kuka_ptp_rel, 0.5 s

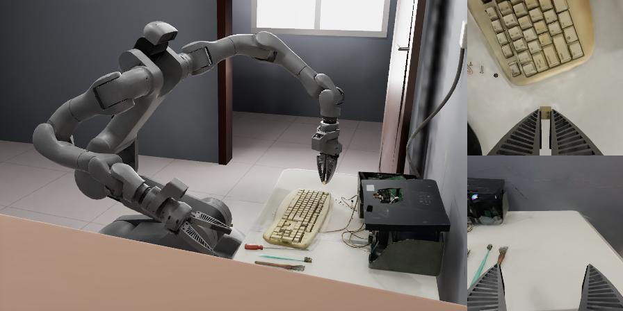R joints -115 3 31 -154 19 -26 18, 344 -358 133, 90 0 -43, 0 -100 0, 119. L joints -61 55 143 -82 -16 -5 -58, 511 387 48, 0 0 -100, -93 37 0, 12. Base. Camera 788 -1496 831, -31 89 -34, 94 33 0

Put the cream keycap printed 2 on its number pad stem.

L: PTP_REL {A1 -6.03, A2 -5.26, A3 -1.96, A4 -14.55, A5 2.51, A6 1.93, A7 -1.41}
L: GRIP(5.8)
